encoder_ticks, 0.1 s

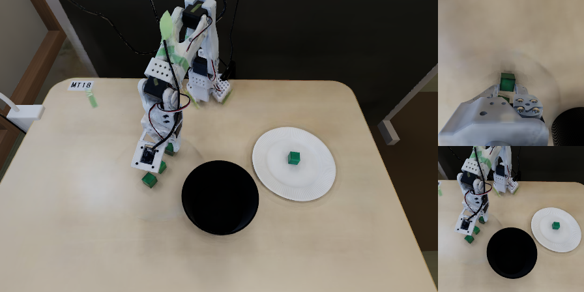R joints 27 0 24 63 105, 170 -81 30, 2 -2 -100, 28 96 -1, 20. Camera 441 -11 456, -54 6 -84, 5 100 4
2354,2048,2323,2768,3237,20

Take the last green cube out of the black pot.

2359,2056,2328,2759,3239,0
